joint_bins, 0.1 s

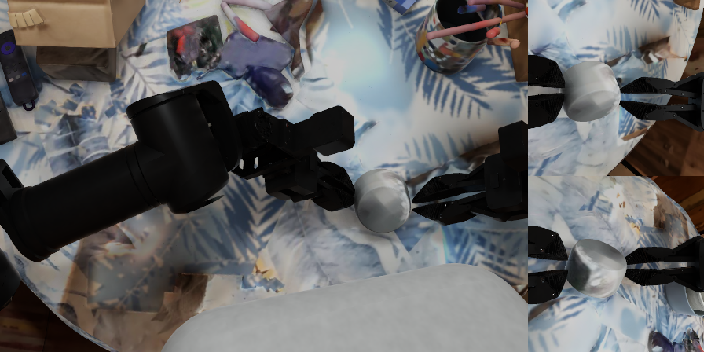R joints -48 -71 81 -103 -36 7 51, 314 -190 71, -12 69 -72, 98 -2 -18, 11. L joints -37 32 -62 -109 25 52 -38, 320 -81 69, -11 -69 -71, -98 -3 18, 5. Camera 156 38 894, 22 2 -98, 8 -100 0

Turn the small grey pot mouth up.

131 124 129 121 137 122 113 27 131 135 125 119 119 121 136 13
